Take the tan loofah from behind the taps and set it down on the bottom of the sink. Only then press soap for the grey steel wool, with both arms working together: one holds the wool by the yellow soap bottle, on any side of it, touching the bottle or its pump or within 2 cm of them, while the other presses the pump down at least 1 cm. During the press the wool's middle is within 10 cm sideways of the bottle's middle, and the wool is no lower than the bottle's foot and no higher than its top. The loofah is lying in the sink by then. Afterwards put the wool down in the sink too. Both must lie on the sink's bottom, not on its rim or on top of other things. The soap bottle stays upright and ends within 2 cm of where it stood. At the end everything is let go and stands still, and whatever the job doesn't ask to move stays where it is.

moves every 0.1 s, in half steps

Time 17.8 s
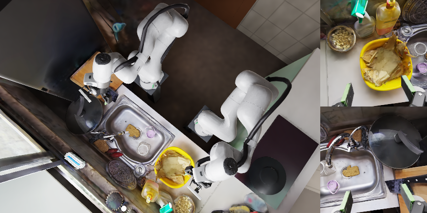C581 R408758299469587462424501565088e515715406 L545758183468587463422499563087e627715310

R502504485497506503500
R505508466494510505500
R511518427489522512500
R514524400486532515500
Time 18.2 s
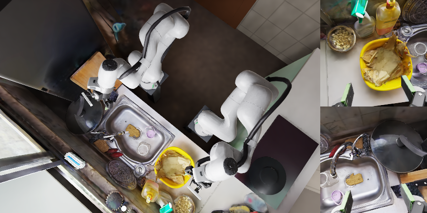C581 R410760289460583461432502574088e516713402 L545758183468587463422499563087e627715310

R517530382486536520495
R514530382483538520495
R514526379483538520494
R514526379483538520500
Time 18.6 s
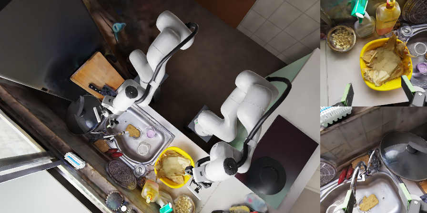C581 R414766264439571465454505589081e522706380 L545758183468587463422499563087e627715310

R513524378483540520495
R514526379484540522500
R517530382482540519500
R513534388480540517500
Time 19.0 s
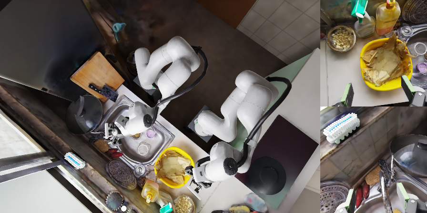C581 R417772240422558476480513597077e533713349 L545758183468587463422499563087e627715310

R509542407479540513500
R510548420478540508500
R507556438476538505500
R504564446473538502500
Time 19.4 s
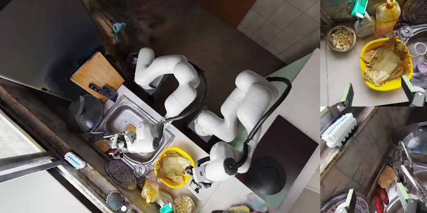C581 R419784224414550491508531595077e539730327 L545758183468587463422499563087e627715310

R497574463470538497500
R496578469469536495500
R496580474468536494500
R494584478466536495500
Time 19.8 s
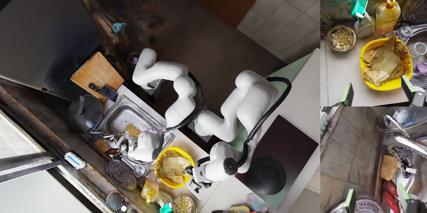C581 R418798219415552501531549581077e538742316 L545758183468587463422499563087e627715310

R496584477468536494500
R494582478468536494500
R490578479471532494500
R484576482473528497500
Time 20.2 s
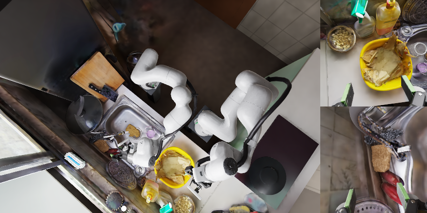C581 R416818215419558511554566553077e533754305 L545758183468587463422499563087e627715310

R467566489482520497500
R455558494490512498500
R446542496493506498500
R448534498
